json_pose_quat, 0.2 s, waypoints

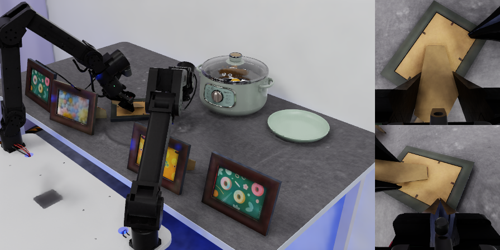R 448 118 25, 5 71 -70, 96 -23 -17, 0. L 374 200 35, 49 -4 -87, -10 -99 -1, 53. Camera -496 -897 772, 63 59 -50, 68 -73 1
{"right": {"position": [0.448, 0.118, 0.025], "rotation": [0.294, -0.743, -0.548, -0.248], "gripper": 0.000}, "left": {"position": [0.374, 0.200, 0.035], "rotation": [0.009, 0.966, -0.050, 0.255], "gripper": 0.053}}

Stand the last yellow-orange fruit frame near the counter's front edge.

{"right": {"position": [0.447, 0.117, 0.019], "rotation": [0.288, -0.748, -0.547, -0.239]}, "left": {"position": [0.376, 0.199, 0.038], "rotation": [0.010, 0.971, -0.050, 0.234], "gripper": 0.012}}
